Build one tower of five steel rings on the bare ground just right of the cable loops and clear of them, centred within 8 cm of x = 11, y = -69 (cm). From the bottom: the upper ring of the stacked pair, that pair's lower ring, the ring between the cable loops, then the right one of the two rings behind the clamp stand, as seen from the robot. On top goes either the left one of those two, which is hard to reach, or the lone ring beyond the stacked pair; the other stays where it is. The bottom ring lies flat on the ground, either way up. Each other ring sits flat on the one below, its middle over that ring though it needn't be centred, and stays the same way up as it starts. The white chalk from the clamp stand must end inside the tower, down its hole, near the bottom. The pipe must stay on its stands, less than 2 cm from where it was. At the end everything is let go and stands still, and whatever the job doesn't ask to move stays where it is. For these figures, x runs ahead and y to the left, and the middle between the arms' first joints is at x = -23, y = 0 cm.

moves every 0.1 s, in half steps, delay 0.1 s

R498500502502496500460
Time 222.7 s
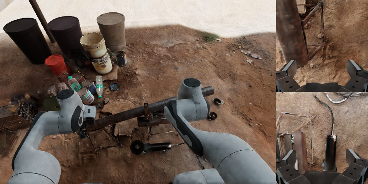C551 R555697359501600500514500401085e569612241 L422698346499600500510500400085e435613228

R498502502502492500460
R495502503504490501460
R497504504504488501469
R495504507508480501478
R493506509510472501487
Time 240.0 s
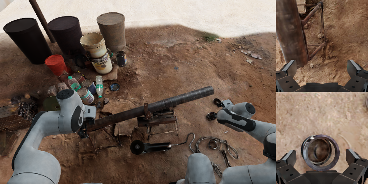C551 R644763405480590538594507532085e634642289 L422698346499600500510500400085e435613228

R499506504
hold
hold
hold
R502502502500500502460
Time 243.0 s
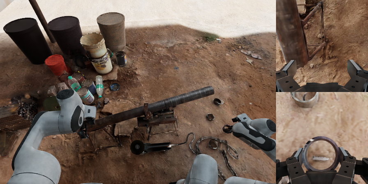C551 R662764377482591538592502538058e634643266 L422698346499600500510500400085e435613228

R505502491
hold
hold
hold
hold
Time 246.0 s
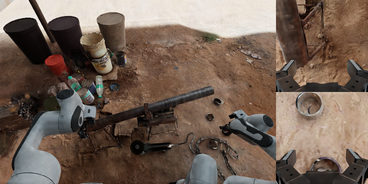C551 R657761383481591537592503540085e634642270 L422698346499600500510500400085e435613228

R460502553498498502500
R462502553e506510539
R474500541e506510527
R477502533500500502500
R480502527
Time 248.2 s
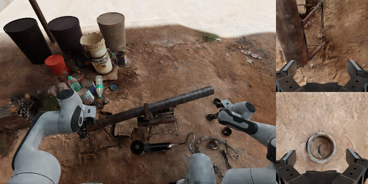C551 R642763403478591535591506541085e635645286 L422698346499600500510500400085e435613228

R499518510
R501510506
R502510502
R497516504
R499516508
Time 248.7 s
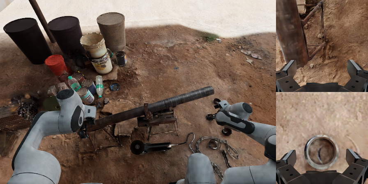C551 R641766405478591535591506541085e636647288 L422698346499600500510500400085e435613228

R499516508
R499514506
R499510504
R502504502
hold
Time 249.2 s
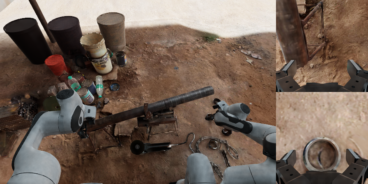C551 R640770406478591535591506541085e637649291 L422698346499600500510500400085e435613228

hold
hold
R500502500500498500460
R502502500500498500460
R502500500500500500460
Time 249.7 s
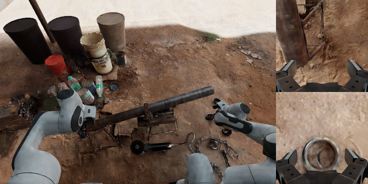C551 R640770406478591535591506541077e637649291 L422698346499600500510500400085e435613228

R500498500500500500460
R498498500500500500460
R498500498500500500460
R500500498500500500460
R500500498500500500460
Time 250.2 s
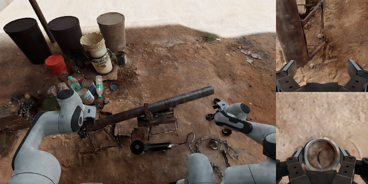C551 R640770406478591535591506541057e637649291 L422698346499600500510500400085e435613228

R503478496
R505454493
R518446472500496498490
R529456454498494498490
R532470448500494500490
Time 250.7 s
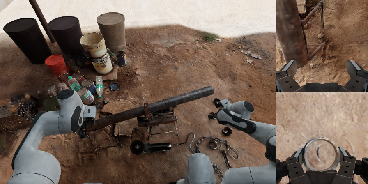C551 R642763404479592534591504542057e636645287 L422698346499600500510500400085e435613228

R532478448502494500490
R534484448502494500490
R536488445500494500490
R536490445500494500490
R531494454500494498490e501508452
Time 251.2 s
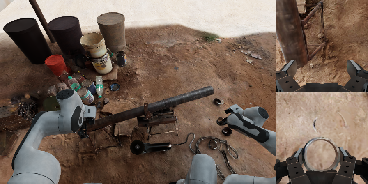C551 R653758388479592533588503547057e635643272 L422698346499600500510500400085e435613228

R524498463e502512460
R521500471502496500490
R513500482
R510498485
R510498489500496500490
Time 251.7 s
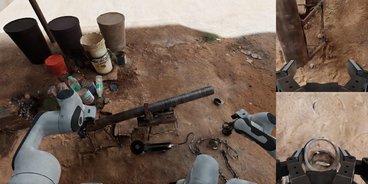C551 R659758379479592533587502550057e635644264 L422698346499600500510500400085e435613228

R510498487
R510498487
R507498491
R507498491
R507498491502498500490
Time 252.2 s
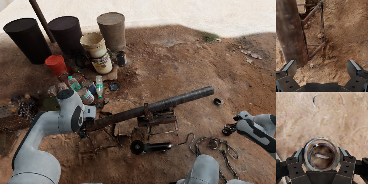C551 R662758376479592532586502551057e634644262 L422698346499600500510500400085e435613228

R505498495
hold
hold
hold
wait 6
R502510500498500502490
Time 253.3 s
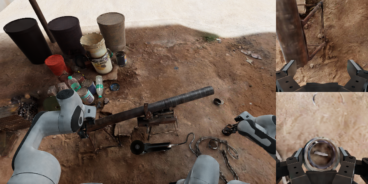C551 R663758375479592533586501552057e634645261 L422698346499600500510500400085e435613228

R504516501493500503490
R505520505493500503490
R503510507
R500510502
R501514496
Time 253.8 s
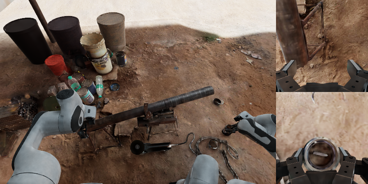C551 R663760375477593530585505552057e636646263 L422698346499600500510500400085e435613228

R500518498
R500516502
R502510502498500500518
R502504502498500500518
R502502500500500500518
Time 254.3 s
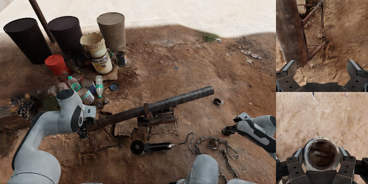C551 R663763375476593529585505552061e636647263 L422698346499600500510500400085e435613228

R500502500500502500511
hold
hold
hold
hold
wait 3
